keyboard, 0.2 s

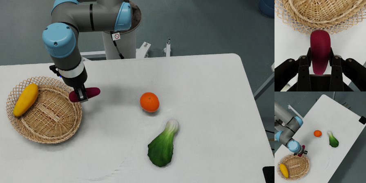R -190 768 402, 0 100 1, -34 -1 94, 38. Camera 887, 1 88 47, 100 -1 0

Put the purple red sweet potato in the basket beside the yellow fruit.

> a55 f12 w13 x16
